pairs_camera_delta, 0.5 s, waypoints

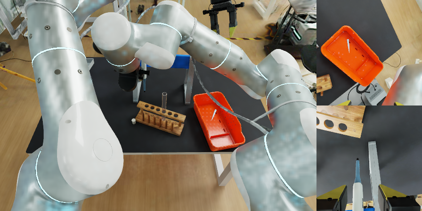R -96 -118 846, 5 16 99, -99 -13 8, 36. L 235 -252 711, 22 88 42, 78 10 -62, 41. Camera 839, 1 -63 -77

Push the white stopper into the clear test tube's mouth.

R: position x=-28 y=+149 z=+91 rotation rx=-10.2 ry=+17.0 rz=+27.4 grip=+1 | L: position x=+0 y=+0 z=+0 rotation rx=+0.0 ry=-0.1 rz=+0.1 grip=+1
